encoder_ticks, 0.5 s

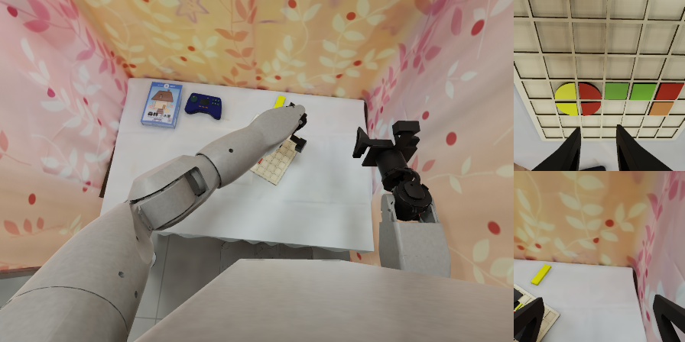R joints 31 -3 -3 126 -4 -27 0, 442 -248 351, 92 -1 -38, -1 -100 0, 89. L joints 34 10 -68 -57 -61 21 73, 546 4 72, 12 24 -96, -87 50 2, 28. Torso joints -70. Base. Head 0 74. Camera 159 59 942, 28 0 -96, 1 -100 0
2402,2014,2013,3481,2005,1737,2054,89,2432,2161,1277,1394,1351,2287,2876,28,-70,0,0,2048,2048,2887

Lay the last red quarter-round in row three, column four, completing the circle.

2402,2014,2013,3481,2005,1737,2054,89,2413,2199,1261,1273,1332,2337,2927,90,-70,0,0,2048,2048,2886
